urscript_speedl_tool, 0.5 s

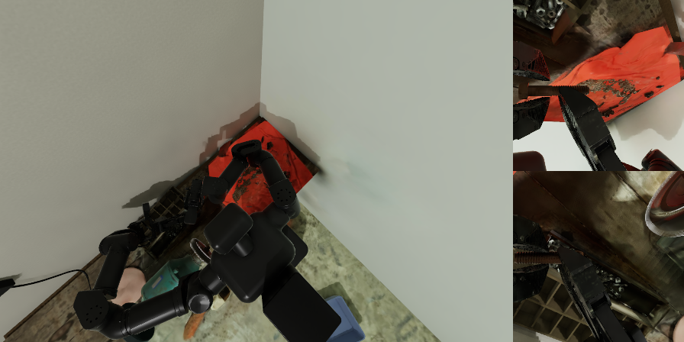R -333 1069 84, -34 91 -22, -94 -32 12, 14. L -337 1083 55, 82 45 37, 54 -81 -23, 22. Camera 1218, 1 97 26, 100 -1 0

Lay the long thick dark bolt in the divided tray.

speedl(in_tool([0.000, 0.000, 0.000, 0.00, 0.00, 0.00]), a=5) # right
rq_move(255) # right
speedl(in_tool([0.010, 0.004, 0.001, 0.00, 0.00, 0.00]), a=5) # left
rq_move(255) # left
